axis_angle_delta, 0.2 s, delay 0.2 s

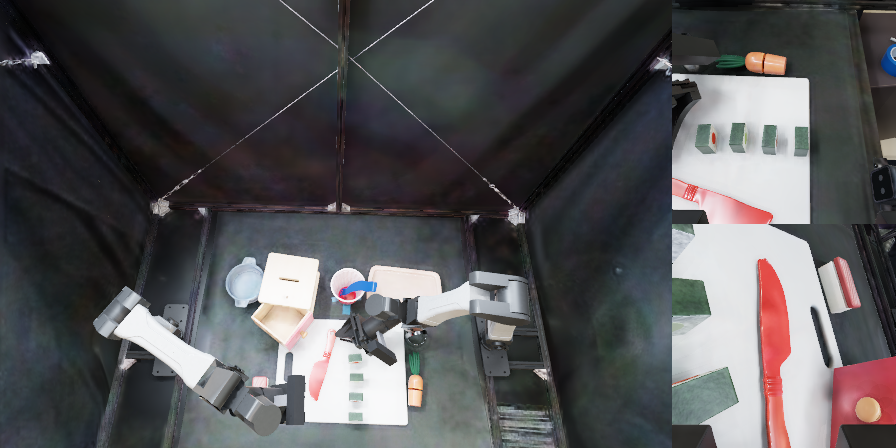R 8 -25 39, -41 75 -52, 26 64 72, 20. L -182 74 185, 1 -75 -66, -100 -1 0, 30. Camera -237 0 1246, 44 -1 -90, 0 -100 1

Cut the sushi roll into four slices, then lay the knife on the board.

right position: 1.5 -2.9 3.5; rotation: -0.35 0.50 -0.79 11.0
left gripper: 3.0
